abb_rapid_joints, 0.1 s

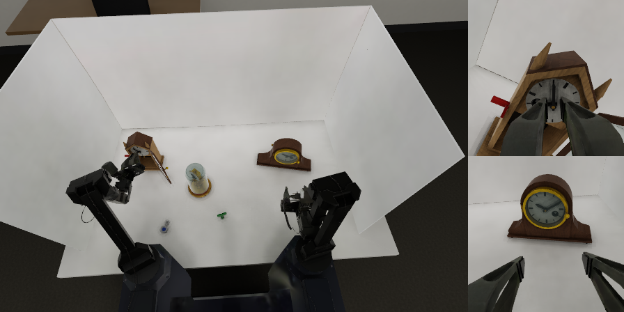R joints 12 8 91 13 -80 2, 252 -284 149, 95 -2 -33, -2 -100 0, 66. L joints 26 28 47 32 -76 -39, 452 393 162, 100 -9 -3, -6 -86 51, 12. Camera -163 -31 1092, 53 -1 -85, -6 -100 -2
T_ROB_R: MoveAbsJ [11.8,8.0,90.5,13.3,-79.8,1.6], vmax, fine, tool0;
T_ROB_R: g_MoveTo 66.1;
T_ROB_L: MoveAbsJ [25.8,28.0,46.8,32.0,-76.1,-39.2], vmax, fine, tool0;
T_ROB_L: g_MoveTo 12.5;

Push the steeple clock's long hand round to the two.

T_ROB_R: g_MoveTo 66.4;
T_ROB_L: MoveAbsJ [25.0,27.6,44.2,31.5,-74.1,-40.7], vmax, fine, tool0;
T_ROB_L: g_MoveTo 13.7;
